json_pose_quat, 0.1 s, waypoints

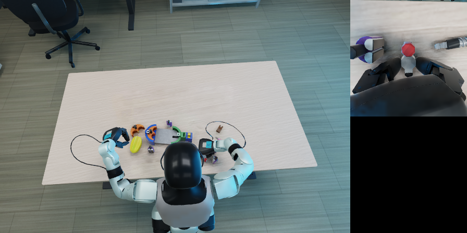R 212 -128 13, -18 -1 -98, -3 100 -1, 21, tips -11 68 125, -10 96 123, -47 42 56. L 263 268 174, -4 -50 -87, 100 -8 0, 0, tips 8 76 123, 7 82 124, 46 40 54. Camera -112 27 1105, 47 -1 -88, -5 -100 -2
{"right": {"position": [0.212, -0.128, 0.013], "rotation": [0.092, 0.016, -0.996, 0.004], "gripper": 0.021, "thumb": [-0.011, 0.068, 0.125], "index": [-0.010, 0.096, 0.123], "middle": [-0.047, 0.042, 0.056]}, "left": {"position": [0.263, 0.268, 0.174], "rotation": [0.176, 0.711, 0.654, -0.190], "gripper": 0.000, "thumb": [0.008, 0.076, 0.123], "index": [0.007, 0.082, 0.124], "middle": [0.046, 0.040, 0.054]}}

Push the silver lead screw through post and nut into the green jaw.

{"right": {"position": [0.231, -0.119, 0.048], "rotation": [0.054, -0.033, -0.998, -0.008], "gripper": 0.000, "middle": [-0.047, 0.042, 0.055]}, "left": {"rotation": [0.171, 0.713, 0.653, -0.188], "thumb": [0.008, 0.076, 0.122], "index": [0.007, 0.083, 0.124]}}
